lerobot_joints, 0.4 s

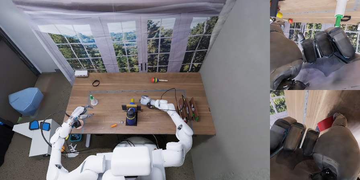R joints -24 -38 -44 -73 -107 29 -23, 627 -133 25, 60 -7 -79, -43 -87 -25, 41, tips -48 -143 227, -46 -198 228, -17 -149 123, 4 -150 118, 19 -160 112. L joints 87 58 -20 -88 0 -45 -8, 458 340 220, 23 -67 -71, 97 13 19, 37, tips -71 136 224, -70 183 225, -35 144 125, -13 145 122, 3 153 113. Camera -113 -18 1442, 53 -2 -85, -7 -100 -2
{"right_j1.pos": -24.4, "right_j2.pos": -38.2, "right_j3.pos": -43.8, "right_j4.pos": -73.2, "right_j5.pos": -106.8, "right_j6.pos": 28.7, "right_j7.pos": -22.6, "right_grip.pos": 44, "right_thumb_x.pos": -48.1, "right_thumb_y.pos": -143.4, "right_thumb_z.pos": 227.4, "right_index_x.pos": -45.5, "right_index_y.pos": -197.9, "right_index_z.pos": 228.0, "right_middle_x.pos": -16.8, "right_middle_y.pos": -148.9, "right_middle_z.pos": 123.1, "right_ring_x.pos": 3.8, "right_ring_y.pos": -149.8, "right_ring_z.pos": 117.8, "right_little_x.pos": 18.9, "right_little_y.pos": -160.1, "right_little_z.pos": 111.8, "left_j1.pos": 87.0, "left_j2.pos": 57.6, "left_j3.pos": -20.3, "left_j4.pos": -87.7, "left_j5.pos": 0.0, "left_j6.pos": -44.7, "left_j7.pos": -7.7, "left_grip.pos": 39, "left_thumb_x.pos": -71.2, "left_thumb_y.pos": 135.8, "left_thumb_z.pos": 224.4, "left_index_x.pos": -70.0, "left_index_y.pos": 183.0, "left_index_z.pos": 224.6, "left_middle_x.pos": -34.6, "left_middle_y.pos": 144.5, "left_middle_z.pos": 124.5, "left_ring_x.pos": -12.7, "left_ring_y.pos": 145.0, "left_ring_z.pos": 122.0, "left_little_x.pos": 3.3, "left_little_y.pos": 152.7, "left_little_z.pos": 113.4}

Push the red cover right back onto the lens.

{"right_j1.pos": -20.6, "right_j2.pos": -38.5, "right_j3.pos": -43.5, "right_j4.pos": -75.8, "right_j5.pos": -105.0, "right_j6.pos": 34.5, "right_j7.pos": -19.6, "right_grip.pos": 0, "right_thumb_x.pos": -48.1, "right_thumb_y.pos": -143.3, "right_thumb_z.pos": 227.4, "right_index_x.pos": -45.5, "right_index_y.pos": -197.8, "right_index_z.pos": 228.0, "right_middle_x.pos": -16.8, "right_middle_y.pos": -148.9, "right_middle_z.pos": 123.1, "right_ring_x.pos": 3.8, "right_ring_y.pos": -149.8, "right_ring_z.pos": 117.8, "right_little_x.pos": 18.8, "right_little_y.pos": -160.1, "right_little_z.pos": 111.7, "left_j1.pos": 87.0, "left_j2.pos": 57.6, "left_j3.pos": -20.4, "left_j4.pos": -87.7, "left_j5.pos": 0.0, "left_j6.pos": -44.7, "left_j7.pos": -7.7, "left_grip.pos": 42, "left_thumb_x.pos": -70.9, "left_thumb_y.pos": 136.4, "left_thumb_z.pos": 224.3, "left_index_x.pos": -69.7, "left_index_y.pos": 182.3, "left_index_z.pos": 224.5, "left_middle_x.pos": -34.6, "left_middle_y.pos": 144.4, "left_middle_z.pos": 124.6, "left_ring_x.pos": -12.7, "left_ring_y.pos": 145.0, "left_ring_z.pos": 122.0, "left_little_x.pos": 3.3, "left_little_y.pos": 152.7, "left_little_z.pos": 113.4}
